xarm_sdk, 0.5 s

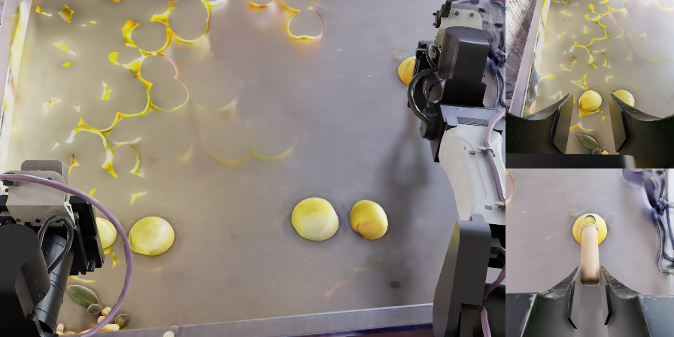R 705 -294 69, 89 -10 -45, -11 -99 0, 23. L 422 207 149, 98 -1 -22, -1 -100 0, 47. Camera -1 1 852, 57 -2 -82, -1 -100 2
right.set_servo_cartesian([704.8, -293.6, 69.2, 179.9, -63.2, -6.5])
right.set_gripper_position(229)
left.set_servo_cartesian([422.0, 207.4, 149.3, 179.2, -77.3, 0.3])
left.set_gripper_position(459)

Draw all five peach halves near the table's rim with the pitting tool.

right.set_servo_cartesian([667.1, -288.8, 71.9, 180.2, -53.9, -6.7])
right.set_gripper_position(0)
left.set_servo_cartesian([421.9, 207.3, 149.2, 179.2, -77.3, 0.3])
left.set_gripper_position(466)
